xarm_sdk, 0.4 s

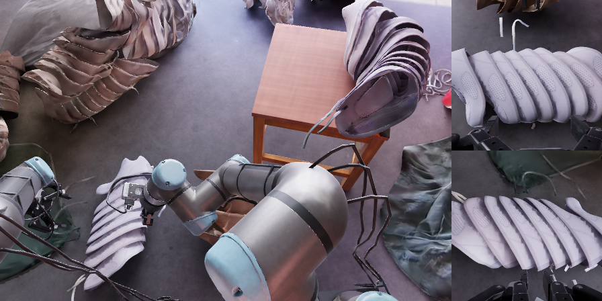R 348 296 201, 3 45 -89, 100 -7 0, 23. L 363 540 204, -3 -50 -87, -100 5 0, 88. Camera 5 -4 1206, 47 3 -88, -6 -100 -7
right.set_servo_cartesian([348.0, 296.1, 201.4, -179.8, -26.7, 85.8])
right.set_gripper_position(219)
left.set_servo_cartesian([363.2, 540.1, 204.1, 179.8, -29.9, -92.6])
left.set_gripper_position(849)

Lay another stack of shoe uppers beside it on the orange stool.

right.set_servo_cartesian([347.2, 300.1, 93.9, -179.8, -26.7, 86.2])
right.set_gripper_position(211)
left.set_servo_cartesian([360.3, 538.3, 94.9, 179.8, -29.9, -92.5])
left.set_gripper_position(850)
